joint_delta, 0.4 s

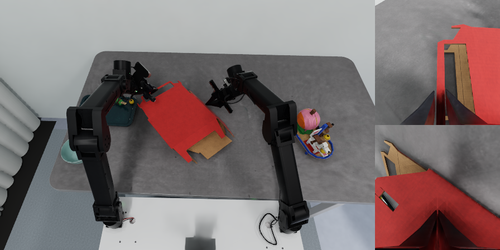R joints 17 143 123 -48 -42 57, 497 -32 44, 6 72 -69, -51 -58 -64, 0. L joints -1 114 89 -26 34 37, 508 200 124, 50 -56 -66, -75 -66 -2, 9. Camera -137 34 872, 53 2 -85, 3 -100 -1

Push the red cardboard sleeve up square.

R507513502483503490500 L480520526508495474491
